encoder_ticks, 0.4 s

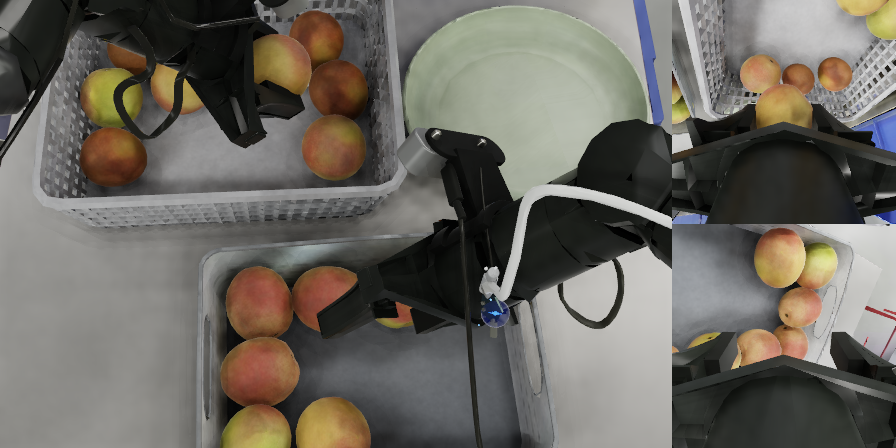R joints 25 95 -65 46 56 -14, 256 -20 108, -5 64 -76, -28 72 63, 79. L joints -18 116 -104 -27 58 66, 455 65 131, 28 -50 -82, 94 32 13, 49. Camera 3 1 726, 47 2 -88, 1 -100 -2
2334,3132,1314,2575,2690,1886,79,1849,3369,869,1737,2710,2794,49

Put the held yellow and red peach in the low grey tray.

2279,3117,1295,2644,2712,1906,80,1831,3271,1052,1568,2630,2852,45
